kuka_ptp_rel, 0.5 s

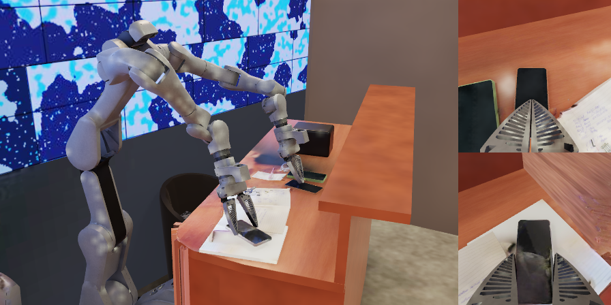R joints 62 -42 -151 -121 159 32 -50, 533 -293 43, 42 -27 -87, -54 -84 0, 74. L joints -5 48 61 -89 -101 61 37, 620 188 31, 39 -13 -91, -30 -95 1, 0. Camera 966 -1674 837, -31 89 -34, 94 33 0

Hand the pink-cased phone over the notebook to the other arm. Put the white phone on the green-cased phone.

R: PTP_REL {A1 2.36, A2 -0.72, A3 -0.12, A4 -1.25, A5 0.43, A6 -0.96, A7 -0.97}
R: GRIP(33.3)
L: PTP_REL {A1 -0.86, A2 0.44, A3 -0.77, A4 -0.82, A5 -2.48, A6 1.15, A7 2.07}
